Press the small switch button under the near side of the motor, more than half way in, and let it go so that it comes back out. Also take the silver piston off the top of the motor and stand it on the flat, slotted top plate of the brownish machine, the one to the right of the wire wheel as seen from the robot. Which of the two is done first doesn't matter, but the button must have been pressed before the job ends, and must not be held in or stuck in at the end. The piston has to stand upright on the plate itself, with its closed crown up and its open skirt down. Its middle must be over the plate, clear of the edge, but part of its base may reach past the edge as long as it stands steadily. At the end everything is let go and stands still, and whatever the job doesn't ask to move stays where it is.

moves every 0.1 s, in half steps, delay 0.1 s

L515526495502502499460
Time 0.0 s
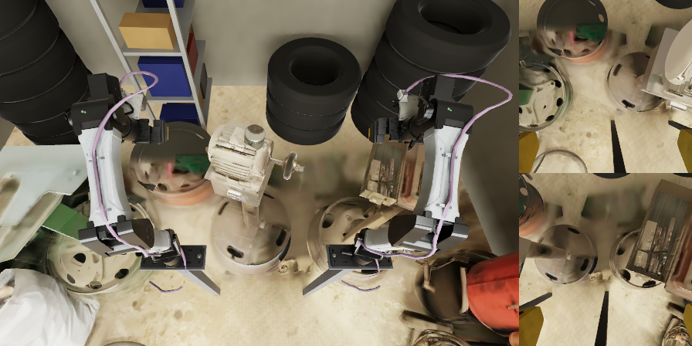C561 R596662373499588548600501500094 L419661370499588547600500503095

L528552489506504498460
L538564486508506500460
L539556490515506500460
L536550501521504500460
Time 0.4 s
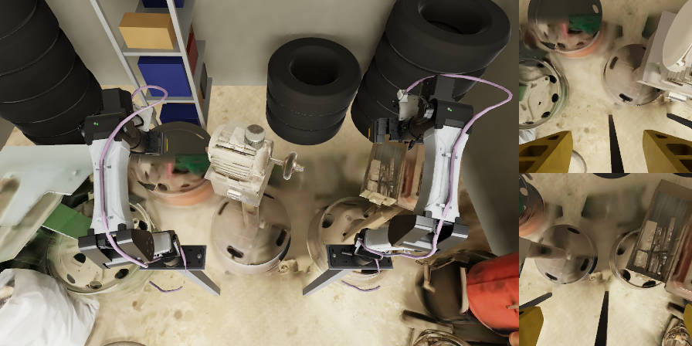C561 R596662373499588548600501500094 L424672366502589545600499498028

L533550504519502500473
L535554506519502500490
L536554508521502500500
L533552506521502500500
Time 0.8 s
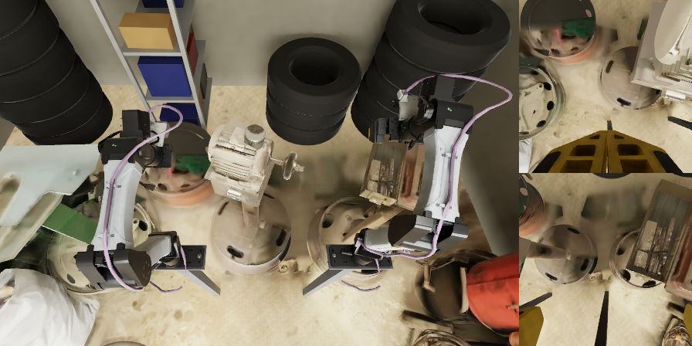C561 R596662373499588548600501500094 L430683363504587549600499494000

L535552506520502498500
L536552508520502498500
L536550508518500498500
L535552506518500498500
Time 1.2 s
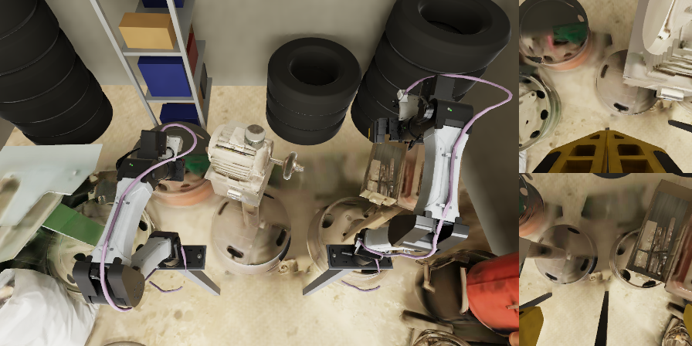C561 R596662373499588548600501500094 L436695361507585552599499490000

L536552508520500498500
L534552508520500496500
L534552508520500496500
L537552511522498495500
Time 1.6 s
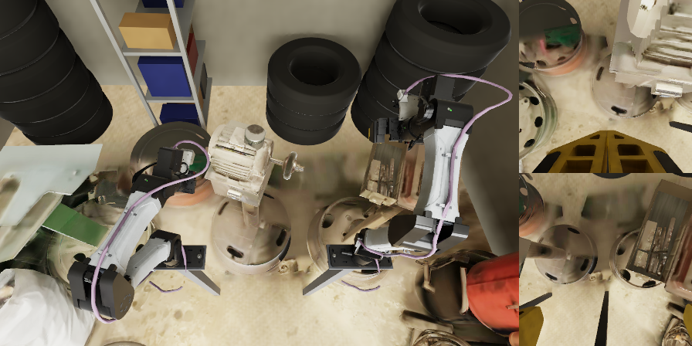C561 R596662373499588548600501500094 L443707358509583555599499485000

L537548511522498495500
L537550511522498495500
L536550516524498495500
L536548516521498493500
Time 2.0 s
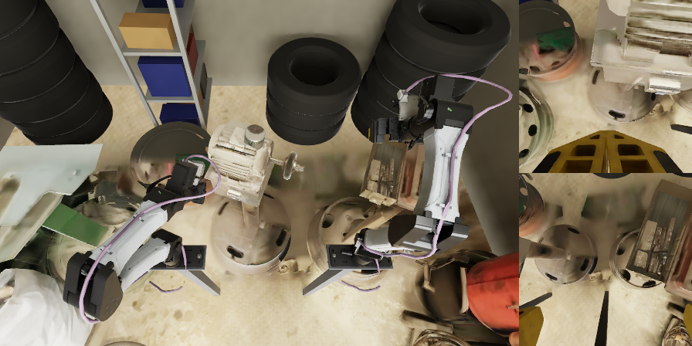C561 R596662373499588548600501500094 L449719356511581558598500481000

L539550517521498493500
L541548519523498493500
L541546519523498493500
L542544520524498490500
